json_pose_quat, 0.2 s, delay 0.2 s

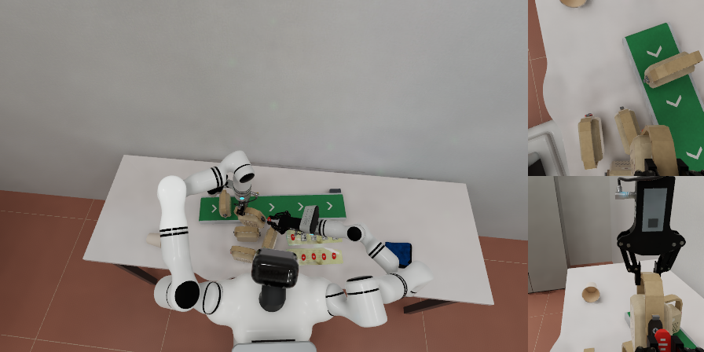R 313 1 278, 29 86 -41, 95 -33 -1, 17. L 346 107 303, 2 7 -100, 95 -31 0, 22. Camera -120 2 1398, 49 2 -87, 1 -100 -2
{"right": {"position": [0.313, 0.001, 0.278], "rotation": [0.320, -0.685, -0.484, -0.440], "gripper": 0.017}, "left": {"position": [0.346, 0.107, 0.303], "rotation": [0.021, -0.809, -0.587, -0.028], "gripper": 0.022}}

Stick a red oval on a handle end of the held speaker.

{"right": {"position": [0.315, 0.012, 0.276], "rotation": [0.321, -0.683, -0.485, -0.441], "gripper": 0.010}, "left": {"gripper": 0.000}}
